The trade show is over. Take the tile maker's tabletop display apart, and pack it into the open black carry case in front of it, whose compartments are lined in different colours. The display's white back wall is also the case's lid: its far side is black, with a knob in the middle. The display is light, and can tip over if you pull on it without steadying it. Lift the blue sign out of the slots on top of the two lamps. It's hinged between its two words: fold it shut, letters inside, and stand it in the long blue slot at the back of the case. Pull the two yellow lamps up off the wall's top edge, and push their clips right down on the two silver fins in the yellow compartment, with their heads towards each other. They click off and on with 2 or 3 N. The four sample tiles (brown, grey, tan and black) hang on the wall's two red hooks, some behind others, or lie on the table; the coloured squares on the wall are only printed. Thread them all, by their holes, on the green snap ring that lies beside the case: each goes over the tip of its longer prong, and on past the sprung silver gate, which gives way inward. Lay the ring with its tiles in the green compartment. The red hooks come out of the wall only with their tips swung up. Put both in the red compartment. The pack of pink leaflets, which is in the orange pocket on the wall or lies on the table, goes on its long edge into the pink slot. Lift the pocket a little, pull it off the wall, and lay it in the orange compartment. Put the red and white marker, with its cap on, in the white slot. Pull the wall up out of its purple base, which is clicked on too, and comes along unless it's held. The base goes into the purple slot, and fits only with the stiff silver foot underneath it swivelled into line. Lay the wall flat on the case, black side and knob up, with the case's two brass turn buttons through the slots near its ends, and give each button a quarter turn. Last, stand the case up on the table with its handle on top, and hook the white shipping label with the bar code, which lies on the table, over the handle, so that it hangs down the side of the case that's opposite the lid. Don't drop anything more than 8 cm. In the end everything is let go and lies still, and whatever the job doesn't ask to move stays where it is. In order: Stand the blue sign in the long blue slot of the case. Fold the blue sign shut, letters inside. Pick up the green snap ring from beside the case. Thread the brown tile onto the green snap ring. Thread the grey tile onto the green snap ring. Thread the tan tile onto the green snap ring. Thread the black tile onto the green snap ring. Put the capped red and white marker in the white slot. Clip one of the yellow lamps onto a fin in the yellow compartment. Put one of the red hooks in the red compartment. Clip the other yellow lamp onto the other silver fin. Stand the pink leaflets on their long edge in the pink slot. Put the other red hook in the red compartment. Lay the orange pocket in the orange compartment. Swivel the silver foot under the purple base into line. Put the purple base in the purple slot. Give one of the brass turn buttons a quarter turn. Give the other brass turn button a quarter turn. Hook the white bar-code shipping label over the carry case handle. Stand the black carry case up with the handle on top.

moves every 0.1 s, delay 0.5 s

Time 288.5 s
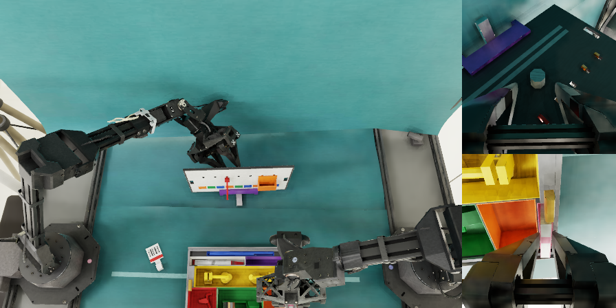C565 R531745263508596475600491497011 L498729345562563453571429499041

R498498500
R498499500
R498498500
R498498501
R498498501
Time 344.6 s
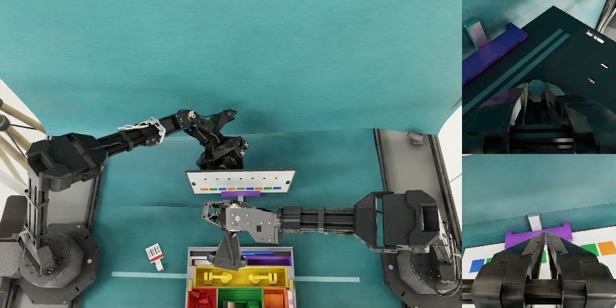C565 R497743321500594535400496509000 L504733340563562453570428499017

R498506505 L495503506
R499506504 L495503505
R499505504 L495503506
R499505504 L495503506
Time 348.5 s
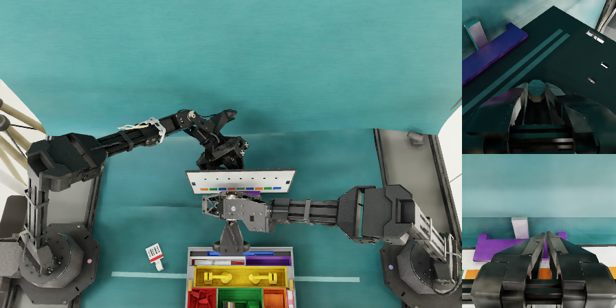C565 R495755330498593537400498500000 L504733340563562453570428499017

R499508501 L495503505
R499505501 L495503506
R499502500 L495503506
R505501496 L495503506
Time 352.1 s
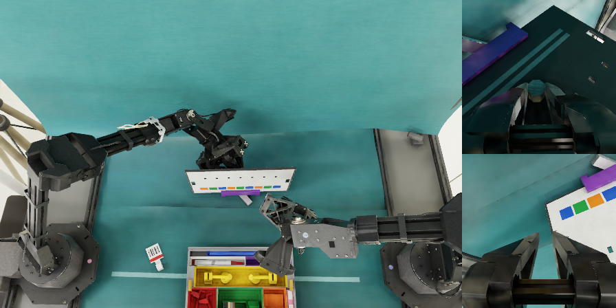C565 R534726317505586550413479544013 L503733340563562454570428499017

R476506505506514511500 L496504503
R475508504504509507500 L496504503
R470509505504508508500 L496504503
R465511508504511510500 L496504503
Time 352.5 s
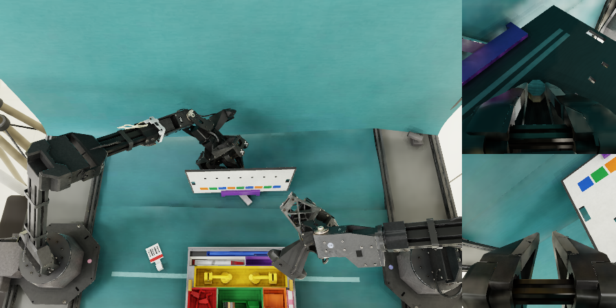C565 R543721315506583556425467557013 L503733340563562454570428499017

R469511508504509509500 L496504503
R469512509504510509500 L496504503
R466515510504511511500 L496504503
R470514508504509509500 L496504503
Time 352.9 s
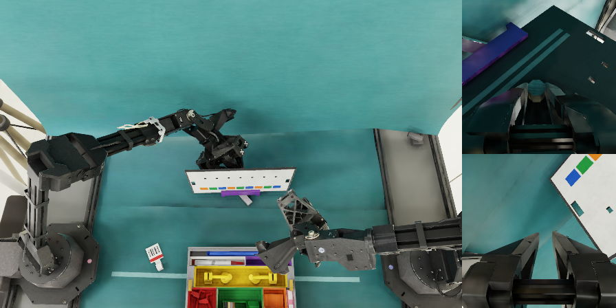C565 R536723317506580560438456565013 L503733340563562454570428499017

R469516509504509510500 L496504503
R466518510504511512500 L496504503
R471517509503509510500 L496504503
R471518510503509510500 L496504503
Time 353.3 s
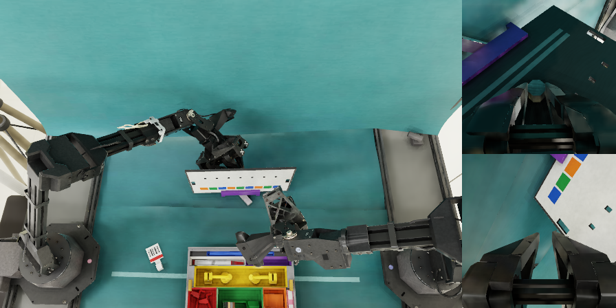C565 R526727320505578562454446571013 L503733340563562454570428499017

R471519510504510511500 L496504503
R472519509504509511500 L496504503
R481511506502505507500 L496504503
R485509504502504505500 L496504503
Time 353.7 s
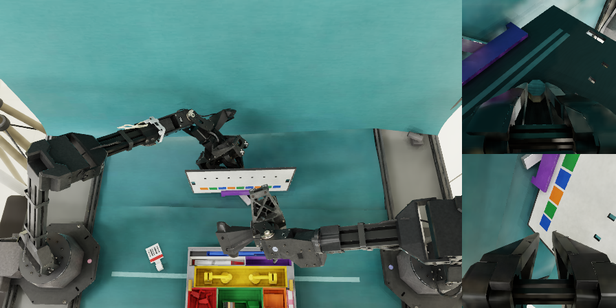C565 R516733323504576565471439573013 L503733340563562454570428499017

R485508505502504506500 L496504503
R486510505502504506500 L496504503
R486508504502503505500 L496504503
R488506503502503505500 L496504503
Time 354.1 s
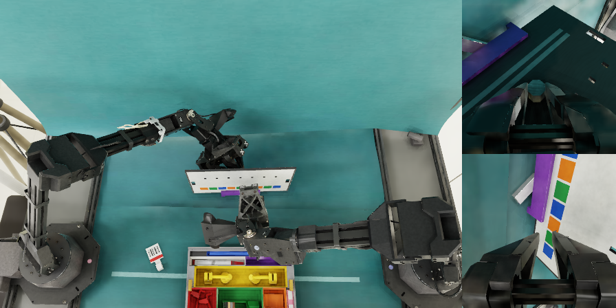C565 R508740327503574567486434574013 L503733340563562454570428499017

R490505502501502504500 L496504503
R490504502501502504500 L496504503
R490503502501502504500 L496504503
R490503502501502504500 L496504503
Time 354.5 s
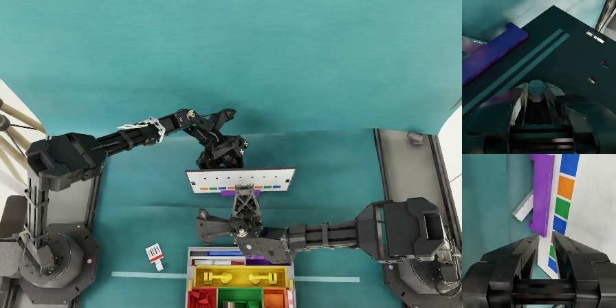C565 R505743329503573568493432573013 L503733340563562454570428499017

R493502501501501503500 L496504503
R494500500 L496504503
R495499499 L496504503
R495498499 L496504503
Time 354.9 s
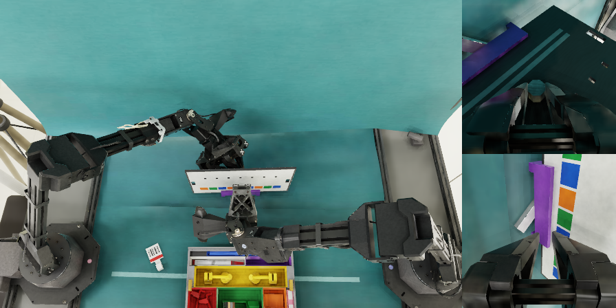C565 R503746330503573568498432573013 L503733340563562454570428499017

R496498499 L496504503
R496498499 L496504503
R497498499 L496504503
R498499499 L496504503
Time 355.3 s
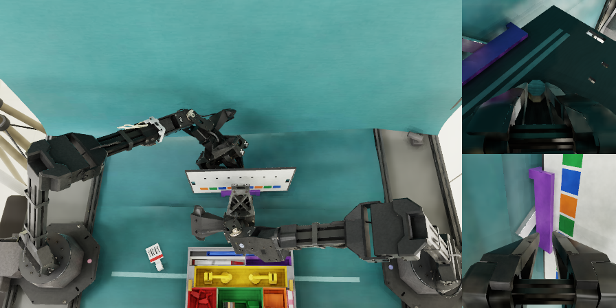C565 R502747330503573569500431573013 L503733340563562454570428499017

R498499498 L496504503
L496504503
L496504503
L496504503
L496504503
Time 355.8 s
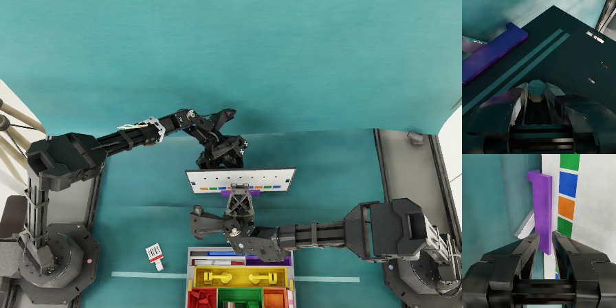C565 R501746330502572569501431572013 L503733340563562454570428499017

R514495498500496497487 L496504503
R528489497499491494487 L496504503
R535484496498488493500 L496504503
R537481497498488493500 L496504503
R539482497498487492500 L496504503
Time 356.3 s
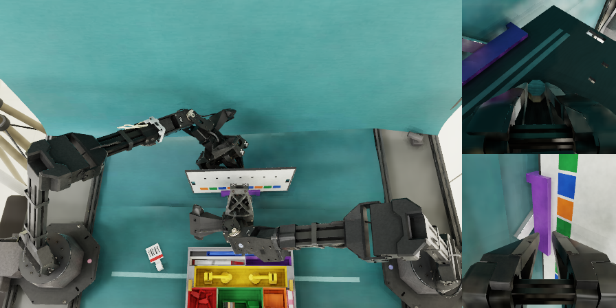C565 R501746330502572569501431572013 L503733340563562454570428499017

R539484497498488492500 L496504503
R540483498497487491500 L496504503
R543485498497486490500 L496504503
R534489500498490492500 L496504503
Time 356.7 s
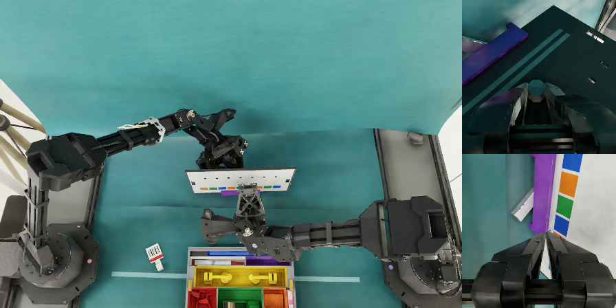C565 R510743329499573568487433573000 L503733340563562454570428499017

R525493500497489492500 L496504503
R519496498497486489500 L496504503
R511498497496484488500 L496504503
R505502497496484488500 L496504503
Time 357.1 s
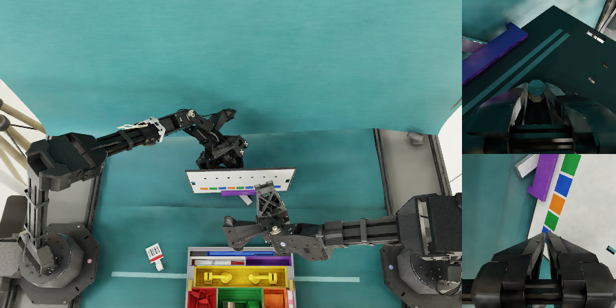C565 R522736327495576565467437570000 L503733340563562454570428499017

R497505497496484488500 L496504503
R492506497496484488500 L496504503
R485507498496484488500 L496504503
R481509498496484488500 L496504503
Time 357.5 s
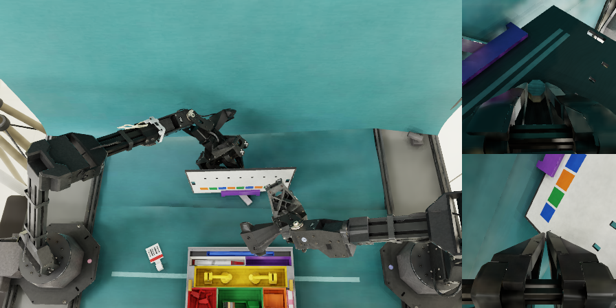C565 R528733326492578562449444565000 L503733340563562454570428499017

R480511498496484488500 L496504503
R479511498496484488500 L496504503
R479511497495484488500 L496504503
R478510497495483488500 L496504503
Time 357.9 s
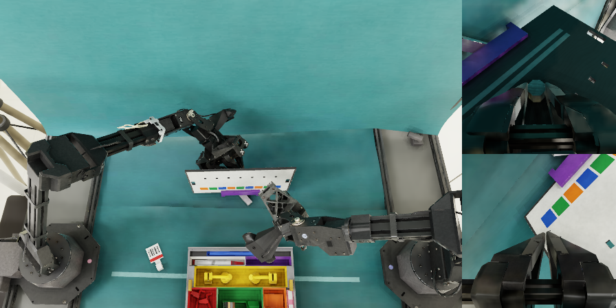C565 R525734325491582557428455553000 L503733340563562454570428499017

R479510498496484488500 L496504503
R479510498496484488500 L496504503
R479510498496484488500 L496504503
R479510498496484488500 L496504503
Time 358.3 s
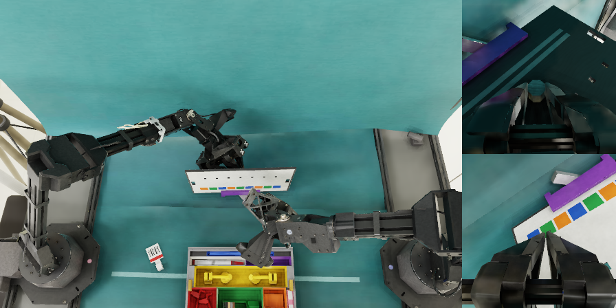C565 R517737323491585551413469537000 L503733340563562454570428499017

R479513500496484488500 L496504503
R482515502496486489500 L496504503
R488512502497490492500 L496504503
R495513505498495495500 L496504503
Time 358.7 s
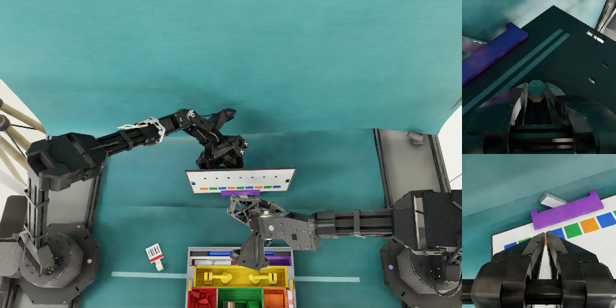C565 R508739322493589546403483517000 L503733340563562454570428499017

R498513506498498497500 L496503503
R500514507 L496504503
R500511506 L496504503
R500510505 L496504503
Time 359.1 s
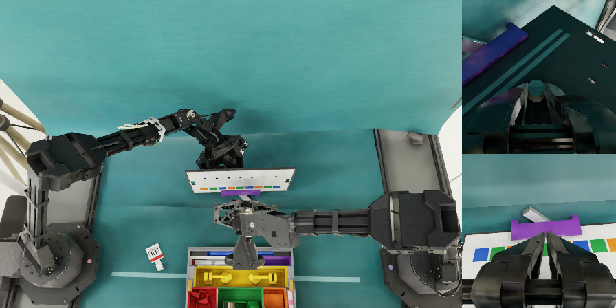C565 R502743322496591542400496499000 L503733340563562454570428499017

R500510505 L496504503
R500510505 L496504503
R501509505 L496504503
R501506504 L496504503
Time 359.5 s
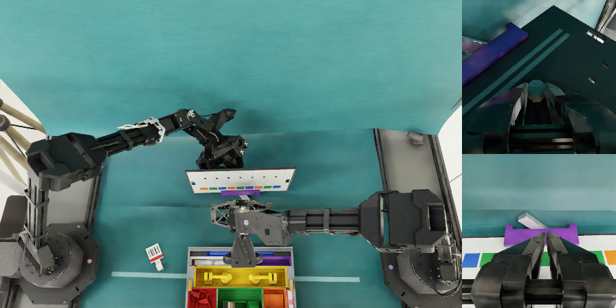C565 R501747323497591541400498498000 L503733340563562454570428499017

R502504503 L496504503
R502502503 L496504503
R502502503 L496504503
R502502502 L496504503
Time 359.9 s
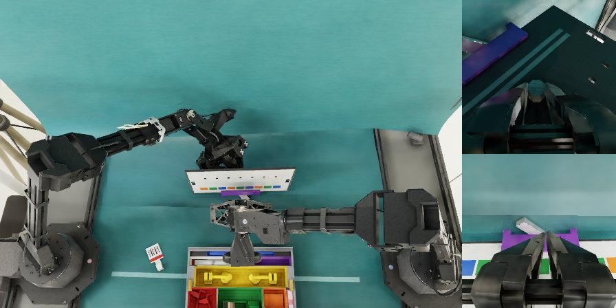C565 R500749324497591541400498498000 L503733340563562454570428499017

R501501501 L496504503
L496504503
L496504503
L496504503
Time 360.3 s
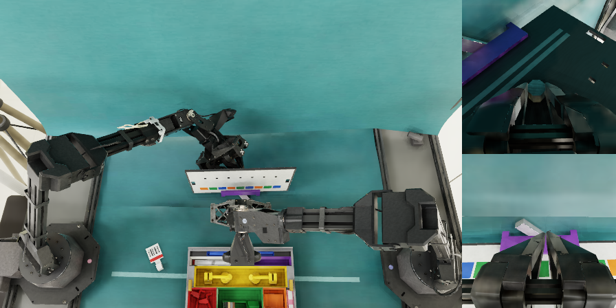C565 R500750325497591541400498498000 L503733340563562454570428499017

L496504503
R500507503 L496504503
R499513507 L496504503
R499517510 L496504503
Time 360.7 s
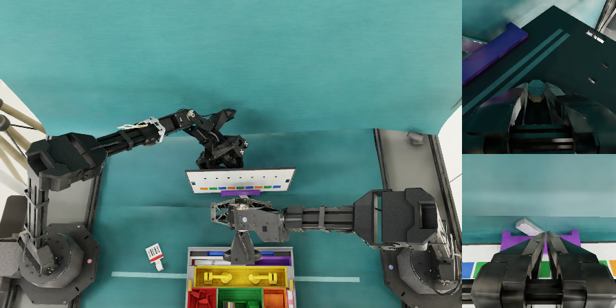C565 R501750325498592540400498498000 L503733340563562454570428499017

R500518511 L496504503
R499513508 L496504503
R499508505 L496504503
R499504502 L496503503
R499502501 L496504503
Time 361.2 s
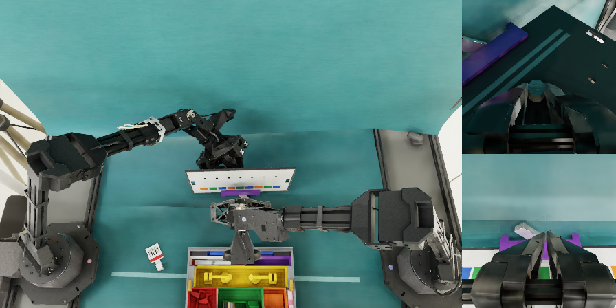C565 R500754326498592540400499498000 L503733340563562454570428499017

L496504503
L496504503
L496504503
L496504503
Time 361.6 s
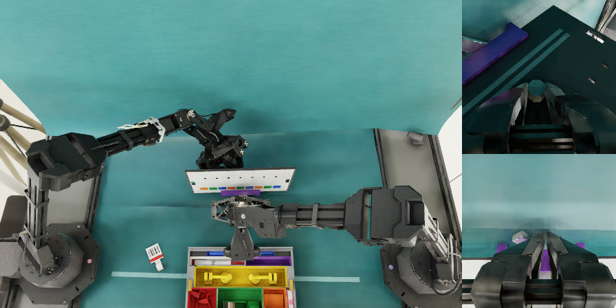C565 R500758328498592540400499498000 L503733340563562454570428499017

L496503503
L496504503
R506499501 L496504503
R512499501 L496504503
R517499502 L496504503
R517496504 L496504502
R517496508 L496504503
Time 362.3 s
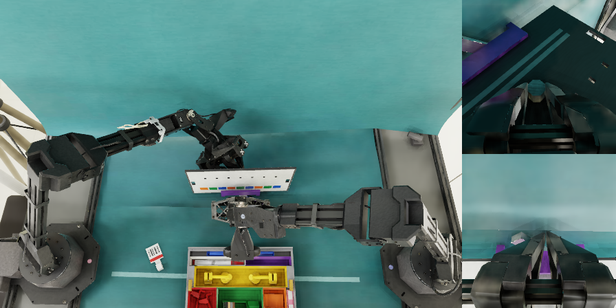C565 R500758329498592540400499497000 L503733340563562454570428499017

R517497510 L496504503
R516497515 L496503503
R516498518 L496504503
R514498520 L496504503
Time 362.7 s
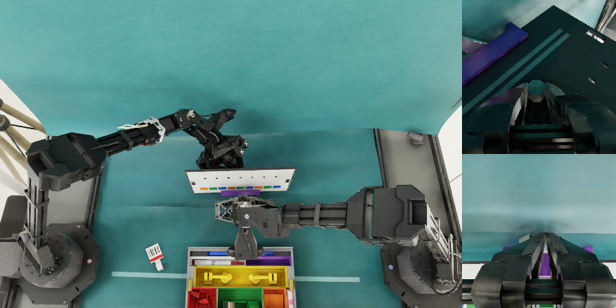C565 R504759329498592540400499497000 L503733340563562454570428499017

R512498522 L496503502
R512499519 L496503501
R511499516501503499500 L497503500
R510499513501503499500 L498504499
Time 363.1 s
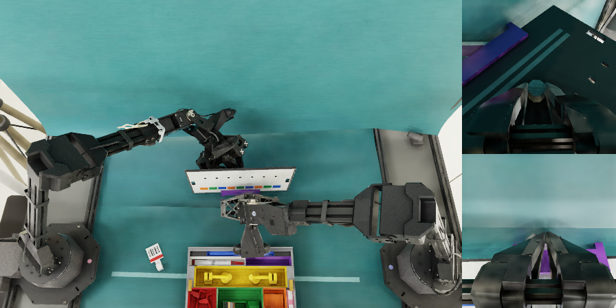C565 R506758331496592540400497496000 L503733341563562454570428499017

R509499512 L498504499
R507487503 L498504499
R504476494 L498504499
R505464483501504500514 L498504499
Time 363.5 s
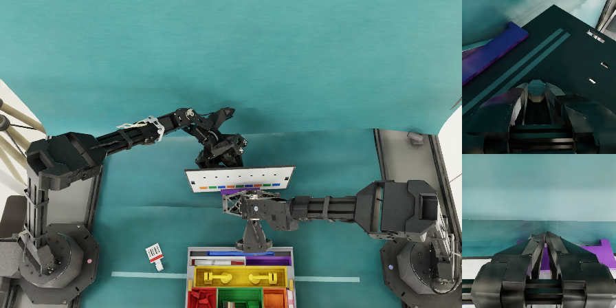C565 R507758333496592540400497496000 L503733341564562454570428500017

R504458472501505503514 L498503499
R516456464503510505510 L498503499
R529457461504515506500 L498504499
R540460464505517506500 L498503499
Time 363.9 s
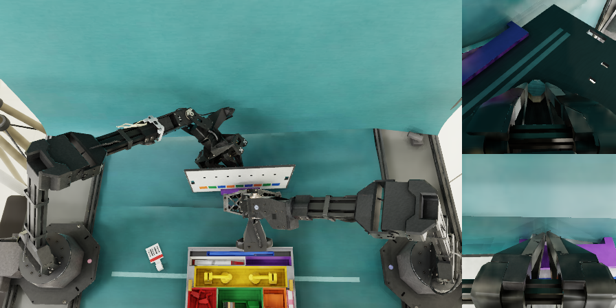C565 R509756335499591541400499498000 L503733342564562454570428500017

R544463468506517507500 L498503499
R546467472507517507500 L498504499
R547470475507516508500 L498503499
R543475479506514507500 L498504499
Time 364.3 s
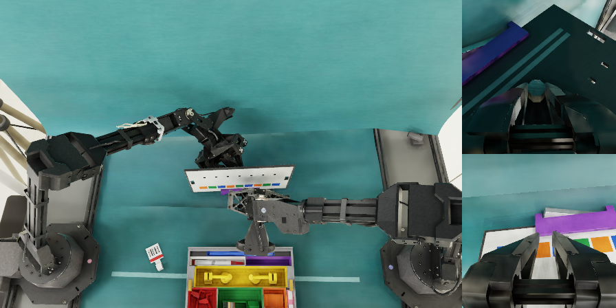C565 R515741327500590544401494514013 L503733342564562454570428500017

R540480483506512507500 L498503499
R533486486505510505500 L498504499
R522490489505511507500 L498504499
R514494491506513509500 L498503499
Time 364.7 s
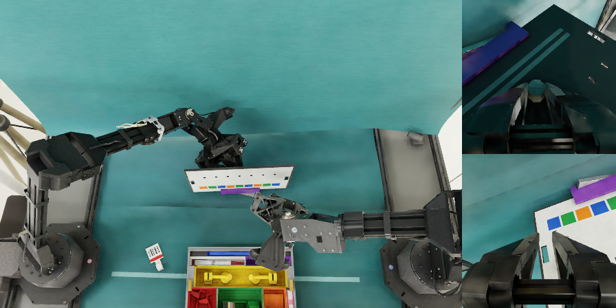C565 R530728319503586551409481537013 L503733342564562454570428500017

R493502497506514510500 L498503499
R475508501505513511500 L498504499
R475509501503508507500 L498504499
R470511503503508508500 L498504499
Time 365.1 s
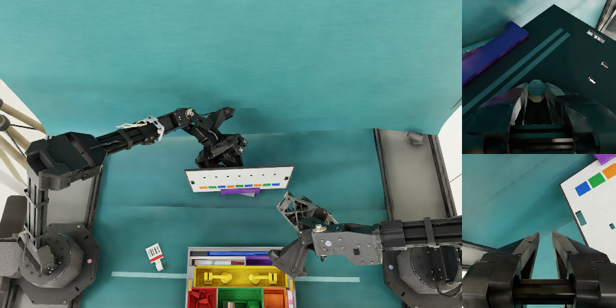C565 R542721316504582556419470551013 L503733342564562454570428500017

R465513505503510510500 L498504499
R469512505503508509500 L498503499
R469513506503509509500 L498504499
R465516507503510511500 L498503499
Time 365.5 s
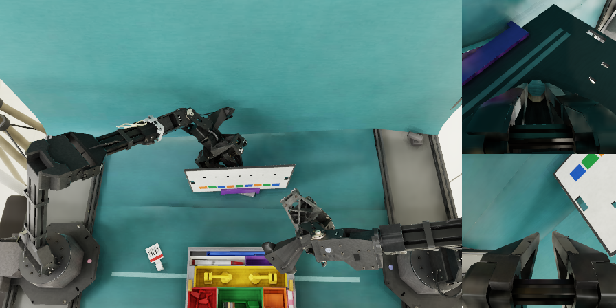C565 R539722317504579561434456561013 L503733342564562454570428500017

R469516505503509509500 L498503499
R469517506503509510500 L498503499
R466519507503510511500 L498504499
R470518506502508510500 L498503499
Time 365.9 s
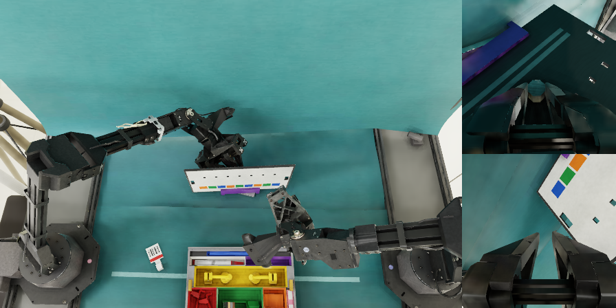C565 R529726320504577563448447567013 L503733342564562454570428500017

R471520507502508510500 L498504499
R471521506502508511500 L498503499
R472521506502508510500 L498504499
R480513502502504506500 L498503499
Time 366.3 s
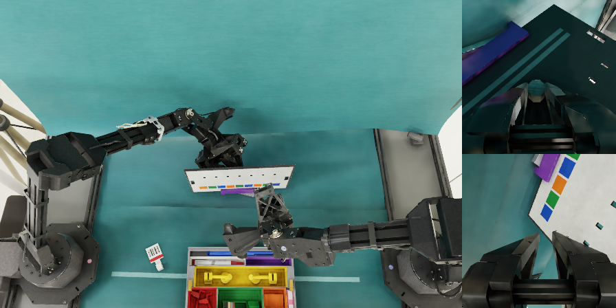C565 R519731324503575566466439571013 L503733342564562454570428500017

R484511501502504505500 L498504499
R485511500501504506500 L498504499
R485511501501503506500 L498503499
R486509501501502505500 L498503499
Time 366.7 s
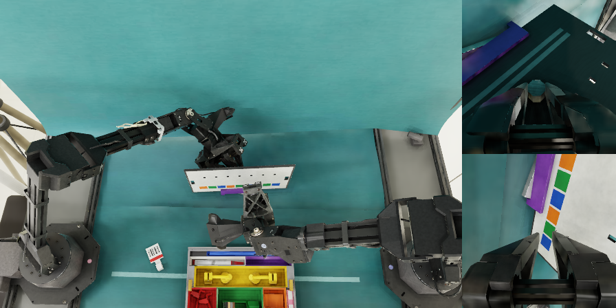C565 R510739328502574567482434573013 L503733342564562454570428500017

R488507499501502504500 L498503499
R489506498501502504500 L498504499
R489506498501502504500 L498503499
R489506498501501504500 L498503499
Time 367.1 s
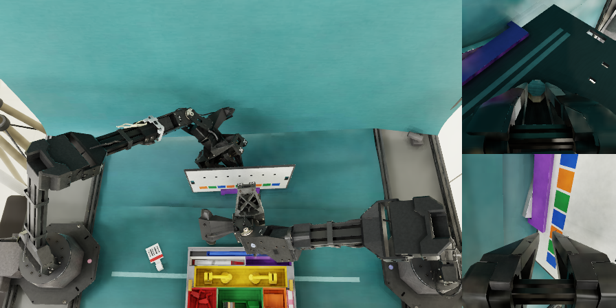C565 R506742330501573569490432573013 L503733342564562454570428500017

R489506498500501504500 L498503499
R492503498 L498503499
R494501497 L498503499
R495500496 L498504499
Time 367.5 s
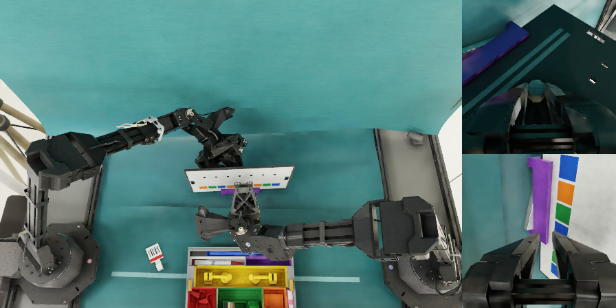C565 R504745331501572569496431572013 L503733342564562454570428500017

R495500495 L498504499
R495500495 L498503499
R495500495 L498504499
R496500495 L498504499
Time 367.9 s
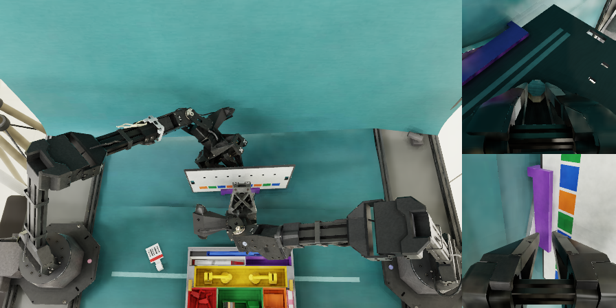C565 R502746332500572569499431572013 L503733342564562454570428500017

R497500495 L498503499
R498499496 L498503499
R499500496 L498503499
R499500498 L498504499
L498503499
